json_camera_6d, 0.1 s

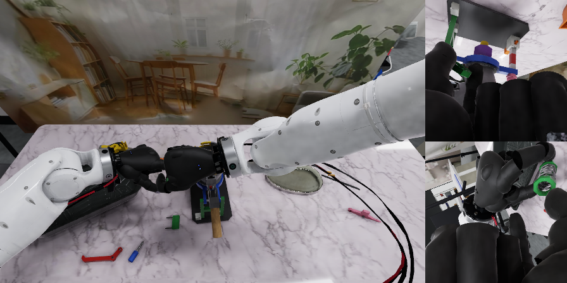R -92 79 538, -37 35 86, 92 5 38, 36, tips -22 -125 188, -6 -175 198, -24 -135 99, -2 -129 88, 10 -129 84. L -132 116 628, 54 79 30, 55 -60 58, 23, tips -13 139 197, 0 165 187, -23 135 90, -9 132 79, 7 126 76. Camera 705, 1 -68 -73
{"right": {"position": [-0.092, 0.079, 0.538], "rotation": [-0.089, -0.934, 0.347, 0.923, 0.053, 0.381], "gripper": 0.036, "thumb": [-0.022, -0.125, 0.188], "index": [-0.006, -0.175, 0.198], "middle": [-0.024, -0.135, 0.099], "ring": [-0.002, -0.129, 0.088], "little": [0.010, -0.129, 0.084]}, "left": {"position": [-0.132, 0.116, 0.628], "rotation": [-0.635, 0.151, 0.758, 0.551, -0.599, 0.581], "gripper": 0.023, "thumb": [-0.013, 0.139, 0.197], "index": [0.000, 0.165, 0.187], "middle": [-0.023, 0.135, 0.090], "ring": [-0.009, 0.132, 0.079], "little": [0.007, 0.126, 0.076]}}

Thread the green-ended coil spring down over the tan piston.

{"right": {"position": [-0.092, 0.079, 0.538], "rotation": [-0.089, -0.933, 0.347, 0.924, 0.053, 0.379], "gripper": 0.039, "thumb": [-0.022, -0.126, 0.187], "index": [-0.006, -0.175, 0.198], "middle": [-0.024, -0.135, 0.099], "ring": [-0.002, -0.129, 0.088], "little": [0.010, -0.129, 0.084]}, "left": {"position": [-0.129, 0.112, 0.624], "rotation": [-0.580, 0.166, 0.798, 0.581, -0.602, 0.548], "gripper": 0.007, "thumb": [-0.013, 0.139, 0.197], "index": [-0.001, 0.165, 0.187], "middle": [-0.023, 0.135, 0.090], "ring": [-0.009, 0.132, 0.079], "little": [0.007, 0.126, 0.076]}}
